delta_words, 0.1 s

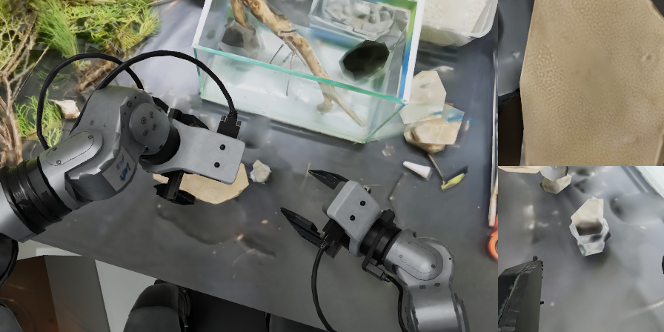R 105 646 82, -71 46 53, 60 0 80, 56. L -26 634 109, 40 91 -14, -28 -3 -96, 67. Camera 713, 5 98 18, 100 -6 0

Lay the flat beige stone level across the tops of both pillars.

R right 11 up 3 near 4 tipaway 2 ccw 1 tipleft 3 open 9 L right 10 up 6 away 6 tipaway 1 ccw 1 close 41
